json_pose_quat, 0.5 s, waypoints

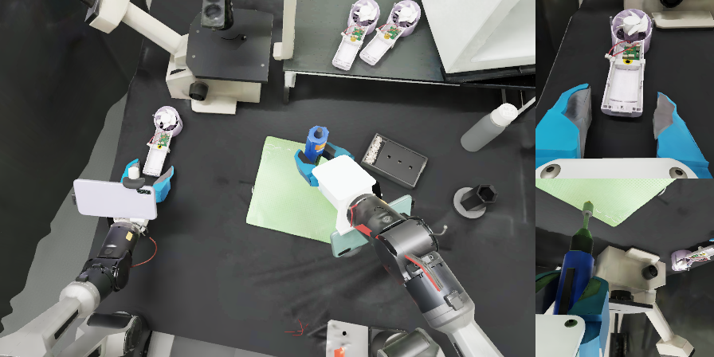R 352 -79 199, 62 38 -68, -54 84 -3, 31. L 365 278 17, 87 -3 -49, -3 -100 0, 59. Camera 58 -14 881, 33 2 -94, 7 -100 0
{"right": {"position": [0.352, -0.079, 0.199], "rotation": [0.385, -0.264, 0.879, 0.100], "gripper": 0.031}, "left": {"position": [0.365, 0.278, 0.017], "rotation": [0.009, 0.862, -0.012, 0.507], "gripper": 0.059}}

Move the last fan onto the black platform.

{"right": {"position": [0.351, -0.079, 0.199], "rotation": [0.385, -0.261, 0.880, 0.098], "gripper": 0.000}, "left": {"position": [0.366, 0.279, 0.018], "rotation": [0.008, 0.860, -0.012, 0.510], "gripper": 0.019}}
